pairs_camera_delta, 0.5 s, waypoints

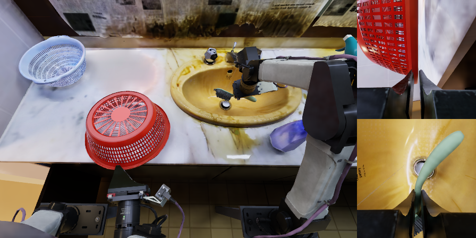R 261 -109 708, 30 12 95, 12 98 -16, 8. L -171 151 465, -8 -79 61, 3 61 79, 8. Camera 558, 0 -46 -89

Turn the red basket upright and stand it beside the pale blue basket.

R: position x=+0 y=+0 z=+0 rotation rx=+0.0 ry=+0.1 rz=+0.0 grip=-8 | L: position x=+19 y=-95 z=-58 rotation rx=+5.8 ry=+27.5 rz=-22.9 grip=-8
